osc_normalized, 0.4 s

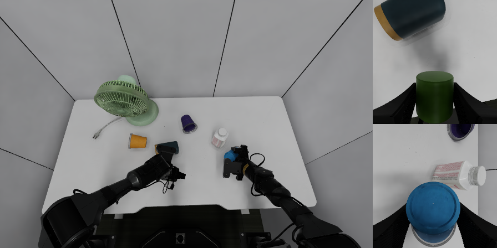R 338 -236 106, 63 19 -75, 78 -9 62, 61. L 269 48 93, 14 -4 -99, -23 -97 1, 51. Camera 79 -19 885, 47 -2 -88, -1 -100 2

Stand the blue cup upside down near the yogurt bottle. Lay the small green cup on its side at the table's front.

[0.135, -0.146, 0.008, 0.374, 0.111, -0.238, -0.20, -0.068, -0.205, -0.007, -0.003, -0.012, -0.378, 0.01]
